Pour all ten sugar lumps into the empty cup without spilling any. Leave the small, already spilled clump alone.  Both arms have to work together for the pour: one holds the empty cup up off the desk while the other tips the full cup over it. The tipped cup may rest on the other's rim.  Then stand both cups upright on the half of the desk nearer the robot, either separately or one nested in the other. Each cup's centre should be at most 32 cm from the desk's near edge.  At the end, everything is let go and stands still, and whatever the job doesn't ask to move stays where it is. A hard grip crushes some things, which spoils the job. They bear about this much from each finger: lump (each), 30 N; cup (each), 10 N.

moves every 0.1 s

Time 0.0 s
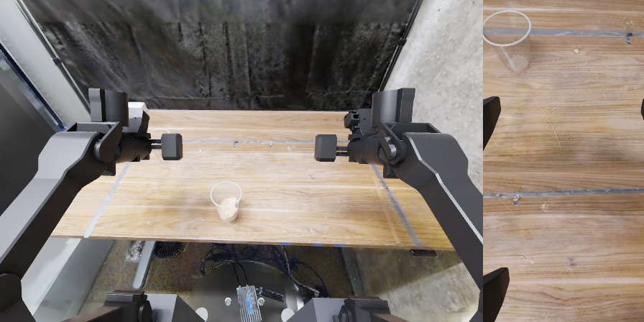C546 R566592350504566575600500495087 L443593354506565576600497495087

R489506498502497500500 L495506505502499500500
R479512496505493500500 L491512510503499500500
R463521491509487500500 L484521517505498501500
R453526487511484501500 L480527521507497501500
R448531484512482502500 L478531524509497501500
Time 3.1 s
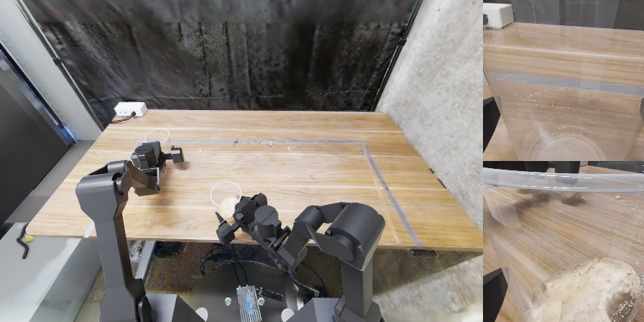C546 R487646341433521572573499568087 L416646411487522597599499513086

R495501506 L498501507
R499500503 L499501502
hold
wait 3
R500500499500500500485 L501500500499500500485
R500500500500500500485 L501499500499500500485
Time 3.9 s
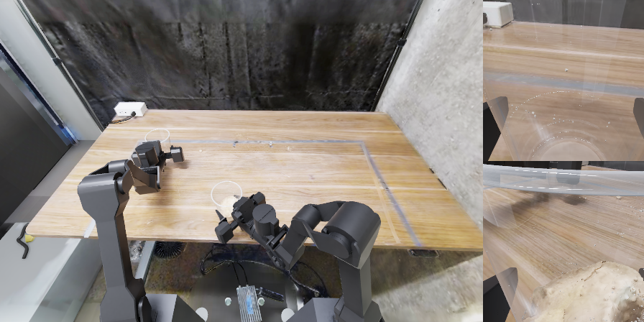C546 R486646342433521571573499568074 L416647412487522597599499513075

L500500500500500500494
hold
hold
hold
hold
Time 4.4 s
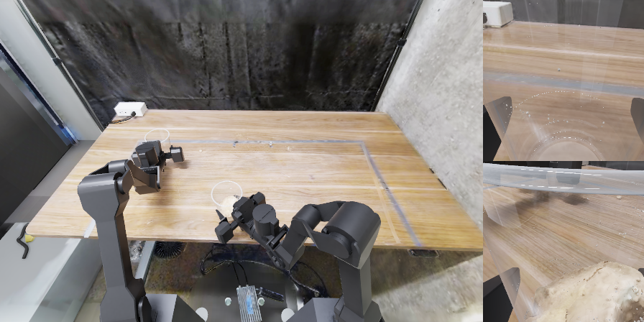C546 R486646342433521571573499568073 L416647412487522597599499513073

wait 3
R500492501 L501495499
R500483501 L501490499
R501471509 L509484494
R502462516 L517481489500501501500
R506460531504500497500 L531481480499506502500
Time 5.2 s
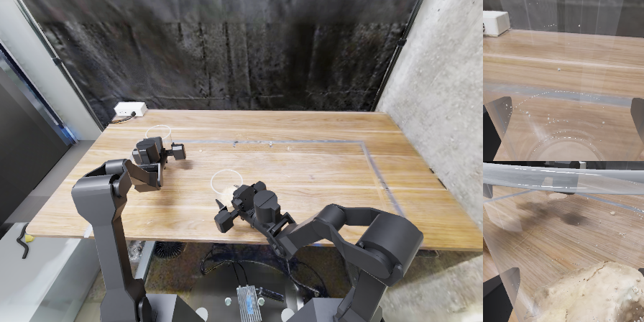C546 R487637346433522571573499568073 L419641410488522597599500513073

R508462541506499494500 L540484473498511502500
R511469550510499491500 L548489468497515503500
R511474552512498489500 L551492467496517503500
R512480553513498487500 L551494466495519503500
R512483552514498487500 L551496466495520503500
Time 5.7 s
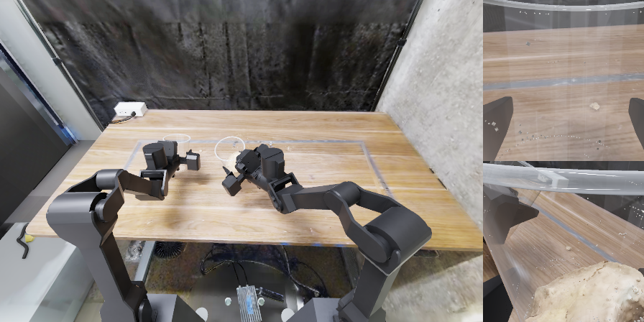C546 R492622372435521573568474568073 L444634393515528595599504484072

R512485552516499486500 L551499466494520504500
R512486551517499484500 L551500466493520504500
R510485549519499481500 L551501466492521504500
R509485547520499479500 L551502467492521504500
R506487535519500481500 L540501476493516503500
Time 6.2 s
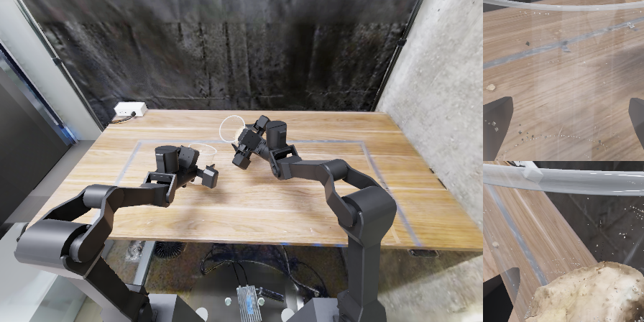C546 R498617397438517577552436556073 L469633377544541580587505450072

R502487523518500483500 L530501483493512503500
R499490509514500487500 L517501492495506503500
R497491502511500490500 L509500497496503502500
R498495499506500495500 L503499500
R499497500
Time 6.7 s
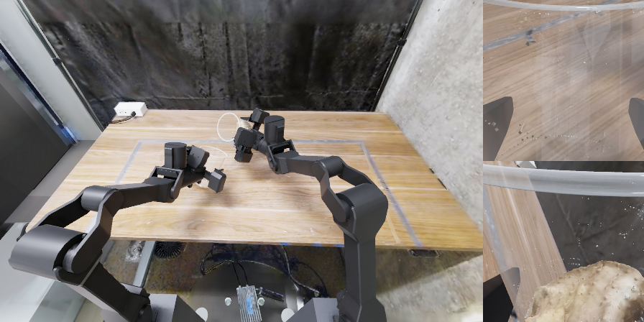C546 R497614401439514578538419544073 L475633373549548573582504443072

hold
R501498500
R501498500
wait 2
L501504503505500497500
L501507506509500494500
L503510509513499490500
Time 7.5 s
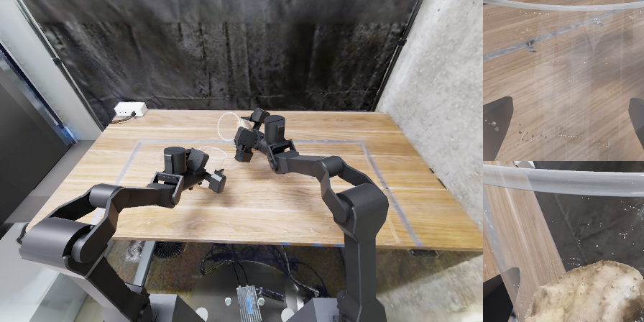C546 R497614401439513578539419544073 L476635375551538577582504443072

L505510511515498488500
L506511510517498486500
L506512510517498486500
L503513506510499491500
L502513503504500496500
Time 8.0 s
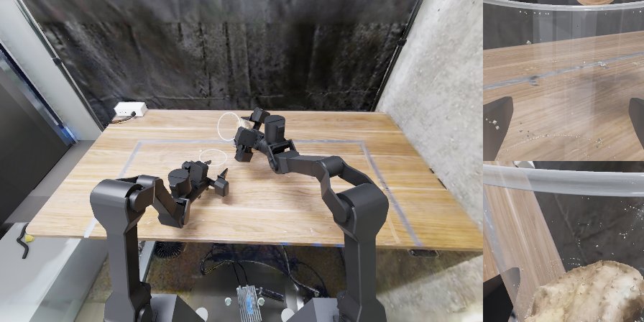C546 R497614401439513578539419543073 L478641380553509584584501446072

L500510501
L500507500
L500503500
hold
hold
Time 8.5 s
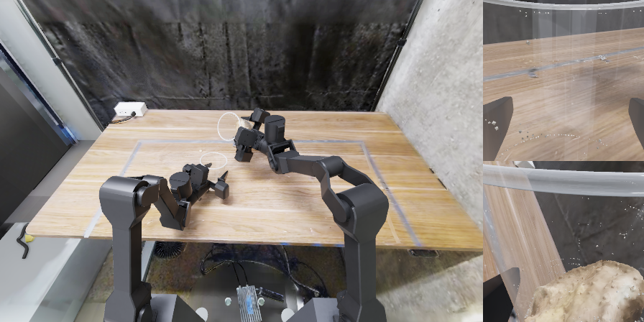C546 R497614401439513578539419544073 L478644380554508584584501446072

hold
hold
L500500500500500500514
L499501499500500501514
L496499493499500501507
L493499488498500501500
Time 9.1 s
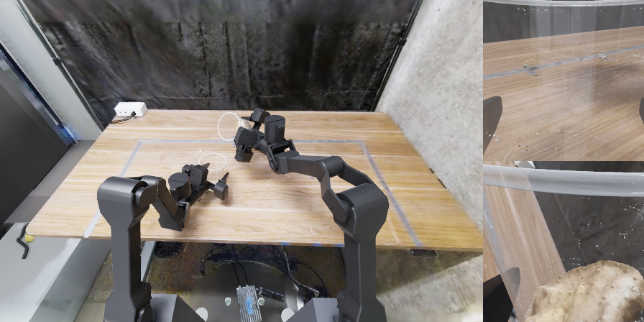C546 R497614401439513578539419544073 L477643378553510584584501446085

L488495479496500501500
L484492472495500502500
L482489470494500502500
L483486471494500502500
L487486478495500502500
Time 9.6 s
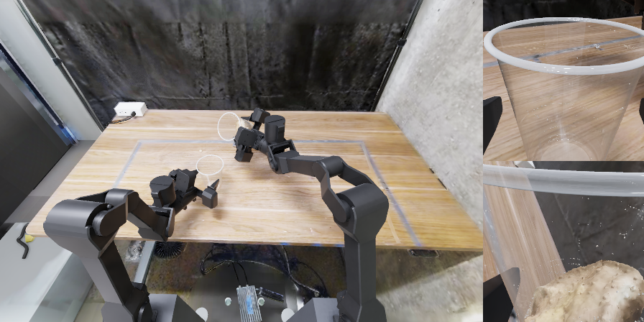C546 R497614401439513578539419544073 L470638365553518583584498446085

L491488484496500502500
L495493492
L499498497
L500500500
hold
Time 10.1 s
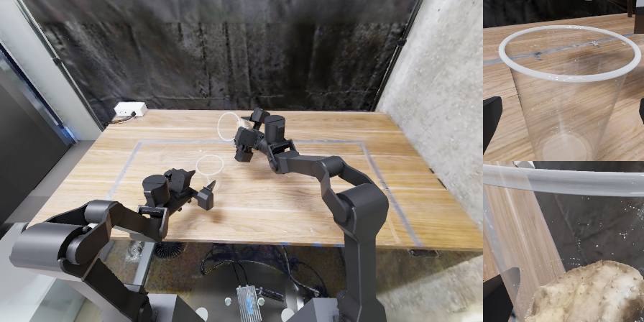C546 R497614401439513578539419544073 L468635363553521582584498446085

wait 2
L502507504
L503513508
L506518514500499499500
L509520519
L509516519
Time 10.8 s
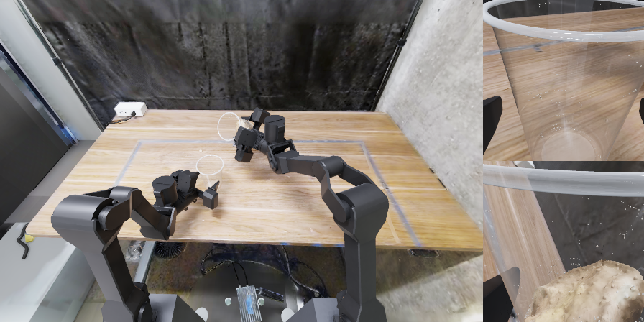C546 R497614401439513578539419544073 L471643368552521583585498447085

L508511516
L506506512
L505504510500499500500
L503501505
hold
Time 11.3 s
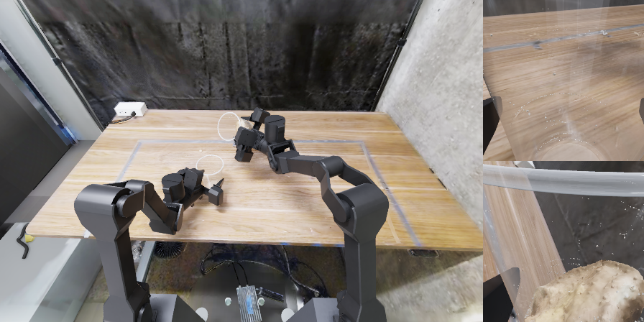C546 R497614401439513578539419544073 L473646373552521583585498448085

hold
hold
hold
L500500500500500500486
L501500500500500500486
L500500500500500500495
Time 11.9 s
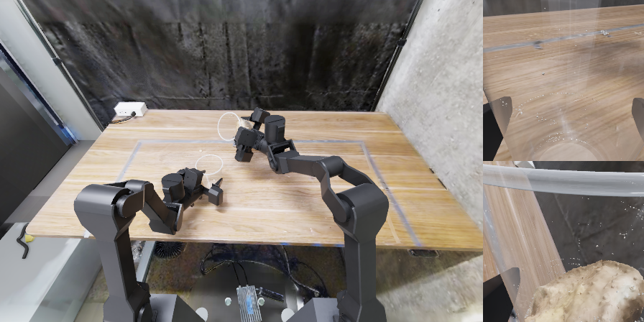C546 R497614401439513579539419543073 L473646373552521583585498448073

hold
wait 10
L500493500
L500485500
L501473499498501501500
L502465498497501503500
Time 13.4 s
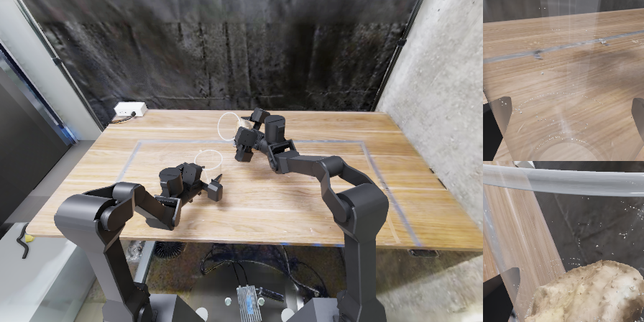C546 R497614401440513579539419543073 L473638373552523582585497447073

L503473498492503508500
L504484498487504512500
L504494501487503511500
L503498504490501509500
L502500503496500505500
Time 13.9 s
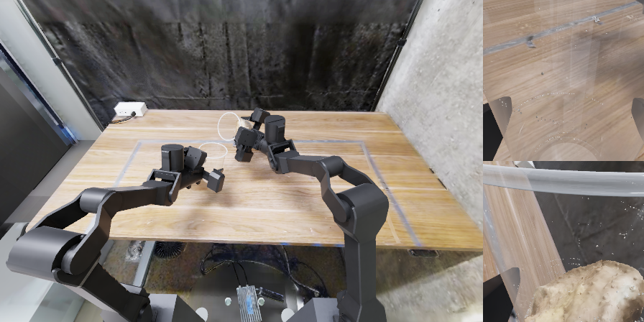C546 R497614401440513579539419543073 L475632373551544574582500443073

hold
hold
hold
hold
R498498498504500496500 L500499500497500501500
R496496496508499493500 L499499499495501502500
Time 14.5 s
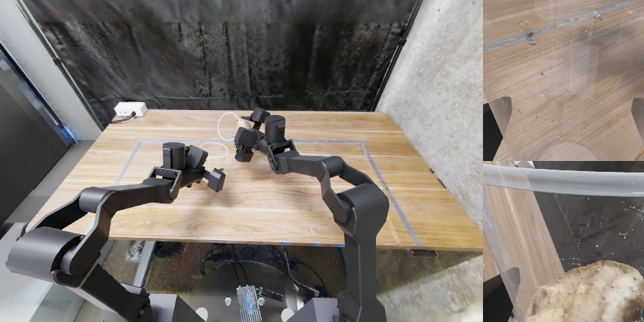C546 R497613401439512579536416541073 L475632373550547573582501443073

R492494496512497489500 L498499498495500503500
R489492496515496487500 L498499497495500503500
R488490496517496487500 L499499497495499503500
R487490495517495487500 L499499497495500502500
R489492494515496488500 L499500498497500501500
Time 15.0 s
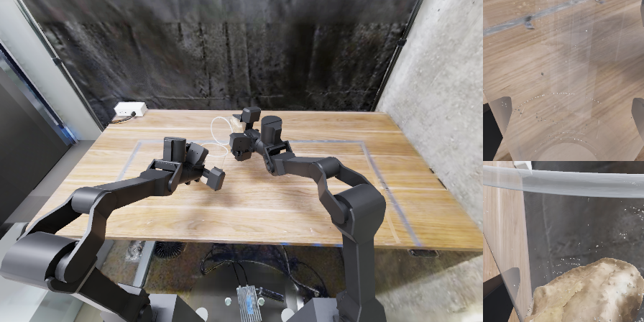C546 R492609399435505576515403519073 L474632371547556568582500443073

R491492494514497488500 L500499499498500500500
R494493494512499490500
R496493495511500492500
R496494495510500493500
R496495496509500493500
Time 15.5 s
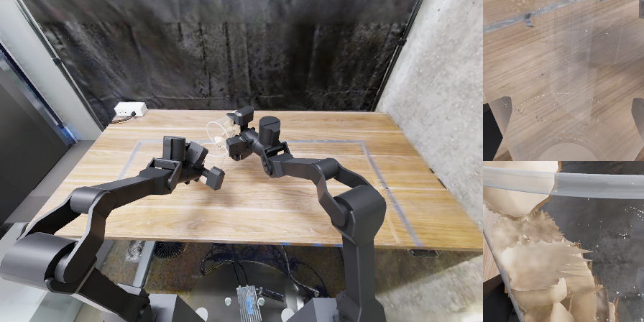C546 R489606397433500575499400500073 L474632371547556568582499443073

R497495496509501493500
R496495495509500494500
R496495495509500494500
R496496495508500493500
R496495494508501493500 L500501501501500499500
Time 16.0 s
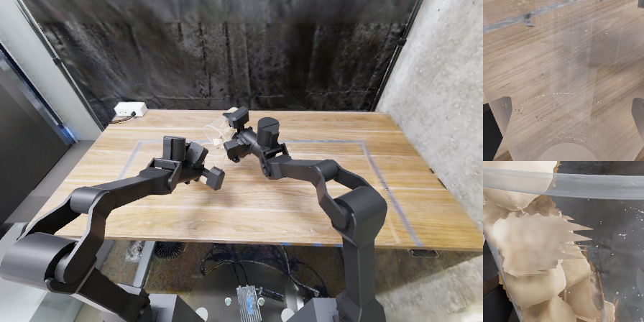C546 R488603395433497574488402484073 L474632371547556568582499443073

R496494494509501493500 L501501501502500499500
R496495495509501493500 L501500502503500498500
R496494495509500493500 L502501502504500497500
R496495495509500493500 L502501502504500497500
R496495494509500493500 L502501502504500497500
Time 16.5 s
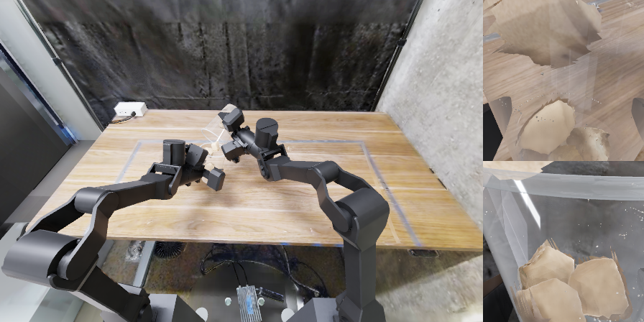C546 R486599392433492573477408469073 L475632372549550571582499443073

R495495494509500493500 L502500504505500496500
R495495494510501493500 L503500504506500495500
R495495494509501493500 L503500504506500495500
R496498495508500493500 L503500503505501496500
R498499497504500496500 L502499502503500498500
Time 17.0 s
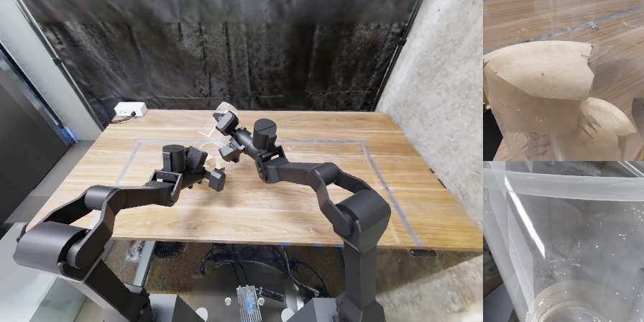C546 R483596390431489572467417455073 L476633374553541575582498443073

hold
hold
R499502500
R499502500
R500502500
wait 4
R506500507496499506500 L499502500
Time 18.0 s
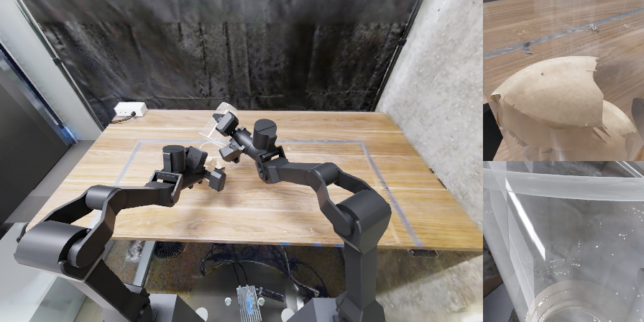C546 R484596390431489572467417456073 L476633374553540575582498443073

R511501513493497512500 L498503500502500500500
R520504518486496520500 L500505501503500499500
R524508519481495525500 L502506502504500498500
R528516515476496529500 L502505503505499496500
R530521512474497532500 L503506503506499495500
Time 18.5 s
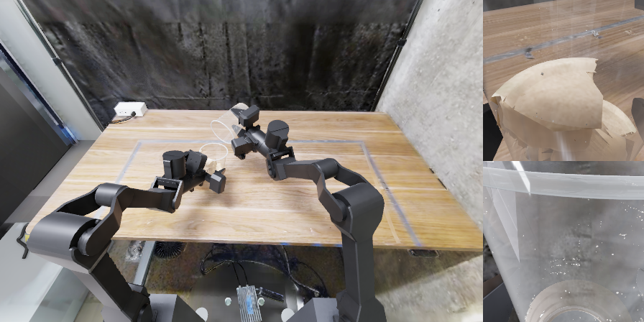C546 R493600397433484573500402479073 L476635375553534577583499444073

R528527505472498533500 L503506504507499495500
R526529499471499532500 L503506505507498495500
R523532492470500531500 L502505504505498496500
R521532489469501531500 L502506503504498497500
R518533484469502530500 L501507501502498499500
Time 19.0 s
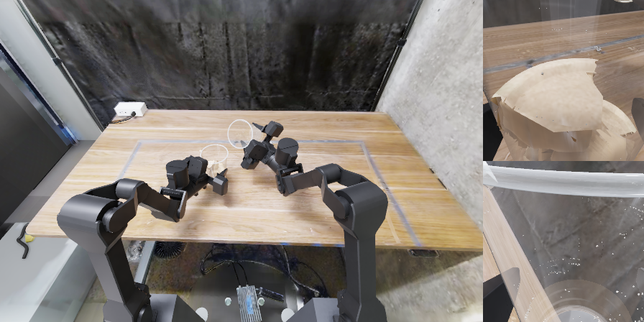C546 R506616394444491583557424530073 L478638377553522582584498446073

R516533481468502529500 L499507500501497499500
R513533477467502528500 L499507500
R510533474467502527500 L499509500499497500500
R507537472467501526500 L500511500
R506542471467500525500 L500513500
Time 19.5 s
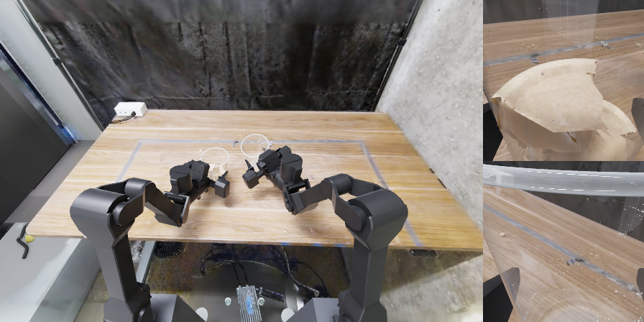C546 R512632381449515585583483553073 L478642377550522584586498450073

R504538480478500516500 L499512500
R503532490490500507500 L500510500
R502523497 L500509500
R501518498 L500507500
R500512499 L500505500
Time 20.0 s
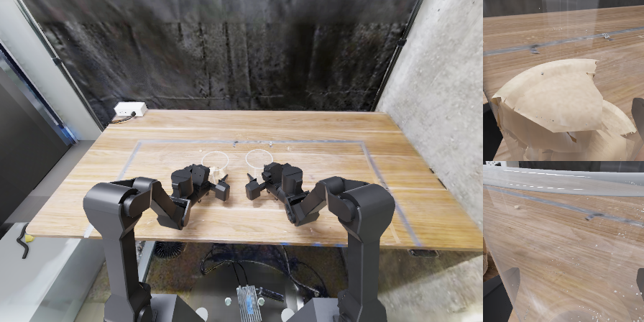C546 R513645377447521582584500554073 L478646377550522584586498450073

R500509500 L500504500
R500504500 L500503500
hold
hold
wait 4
R500501500500500500513 L500500499500500500513
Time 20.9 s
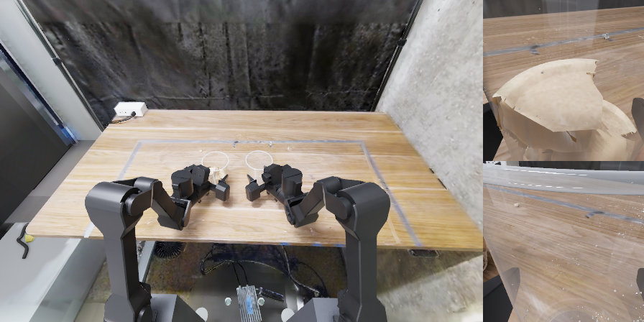C546 R513646377447521582584500554076 L478646377550521584586498450076

R500501499500499500513 L500500499500500500513
R504499494500500500508 L496500493500500500508
R507497488 L493498488
R515492477 L487492477
R520486470 L483486469
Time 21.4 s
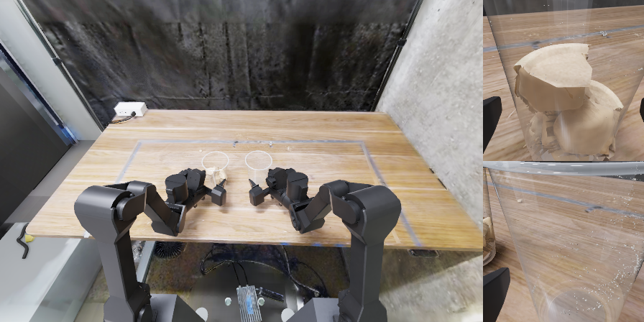C546 R516645372447522582584501554086 L475645372550522584586497450086

R522479468 L482479467
R519474470 L484475469
R514476478 L488477477
R509481485 L492481484
R504488494 L497488493
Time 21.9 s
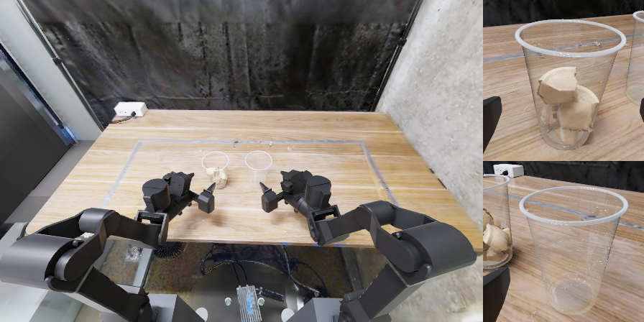C546 R524634359447521582584501554086 L468634359550521584586497450086

R501496498 L499496497
hold
hold
hold
hold
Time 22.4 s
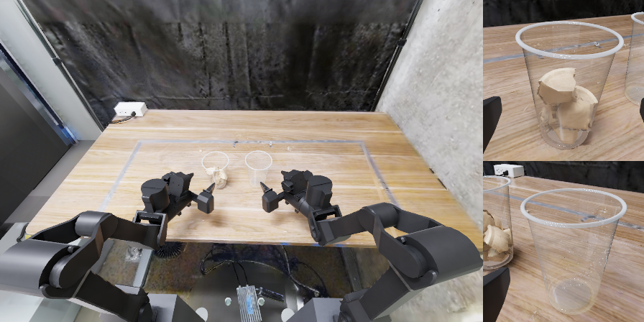C546 R524633359447521582584501554086 L468634359550521584586497450086

hold
hold
hold
hold
hold
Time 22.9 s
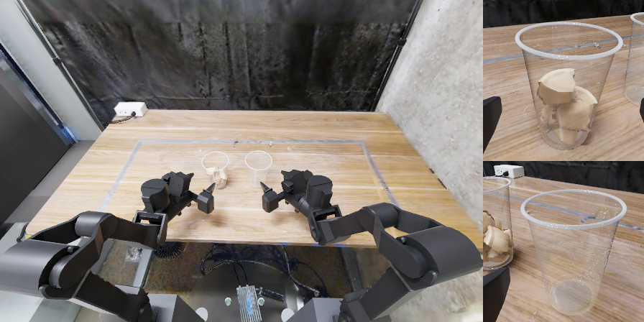C546 R524633359447521582584501554086 L468634359550521584586497449086

hold
hold
hold
hold
hold
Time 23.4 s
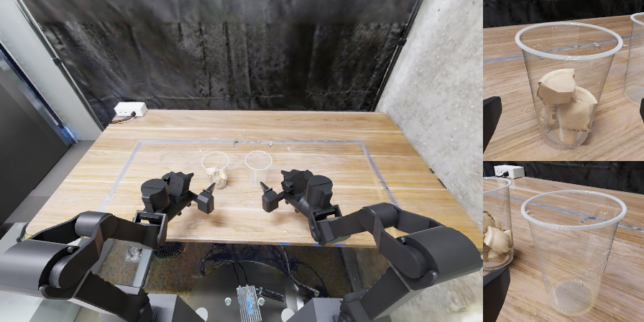C546 R524633359447521582584501554086 L468634359550521584586497449086

done
